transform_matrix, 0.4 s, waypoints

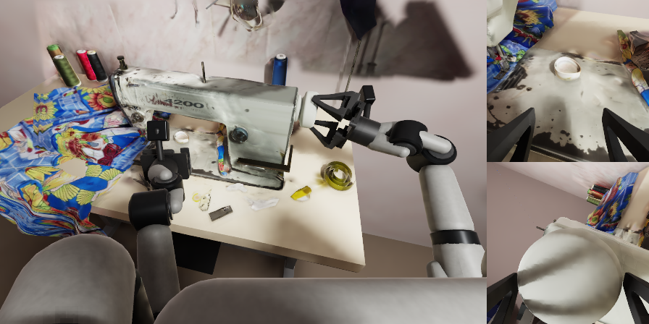R 522 -104 180, 48 87 10, 35 -8 -93, 89. L 517 238 62, 94 5 -35, 6 -100 0, 58. Base. Camera 62 57 494, 70 0 -72, 0 -100 0
right matrix: 0.804 0.353 0.478 0.522 -0.482 -0.082 0.872 -0.104 0.347 -0.932 0.104 0.180; gripper: 0.089
left matrix: 0.345 0.055 0.937 0.517 0.021 -0.998 0.051 0.238 0.938 0.002 -0.346 0.062; gripper: 0.058
base: 0.000 0.000 0.000

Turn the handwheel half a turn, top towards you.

right matrix: 0.798 0.362 0.483 0.524 -0.485 -0.092 0.870 -0.098 0.359 -0.928 0.102 0.182; gripper: 0.079
left matrix: 0.339 0.058 0.939 0.517 0.019 -0.998 0.055 0.238 0.941 -0.001 -0.339 0.062; gripper: 0.059
base: 0.000 0.000 -0.001
